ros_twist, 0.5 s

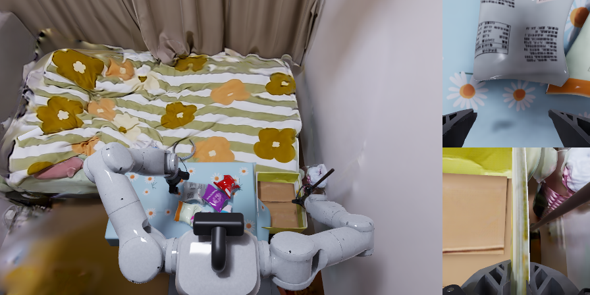R 373 -435 -59, 43 -1 -90, -2 -100 0, 8. L 385 218 94, 1 -7 -100, -100 0 -1, 61. Camera -102 -13 1311, 50 1 -86, 2 -100 0

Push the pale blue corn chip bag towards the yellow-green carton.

right_twist: {linear: {x: 0.000, y: 0.000, z: 0.000}, angular: {x: 0.00, y: 0.00, z: 0.00}}
right_gripper: {position: 0.000}
left_twist: {linear: {x: -0.001, y: 0.006, z: 0.000}, angular: {x: 0.01, y: 0.01, z: -0.02}}
left_gripper: {position: 0.062}
